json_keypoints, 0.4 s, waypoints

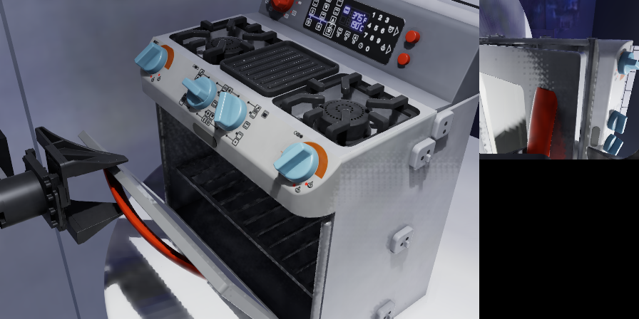R 394 91 240, 99 -7 -7, 7 1 100, 74. Camera 147 -413 670, 54 60 -58, 74 -67 0
{"arm": {"points": [274.5, 99.5, 248.3, 390.4, 90.5, 192.7, 397.3, 90.9, 286.4]}}

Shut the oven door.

{"arm": {"points": [234.0, 101.0, 234.5, 338.9, 90.2, 160.4, 361.2, 89.2, 251.7]}}
